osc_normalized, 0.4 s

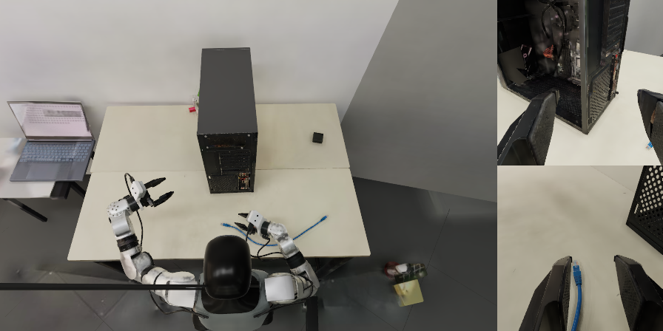R 274 -24 95, 43 85 -31, 90 -44 2, 32. L 340 224 260, 55 -83 -8, -83 -56 0, 58. Camera -112 -33 1160, 51 -3 -86, -3 -100 2

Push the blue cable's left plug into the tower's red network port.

[0.000, 0.081, -0.156, -0.042, 0.035, 0.140, 0.22, 0.000, -0.003, -0.001, -0.004, 0.000, -0.002, -0.42]
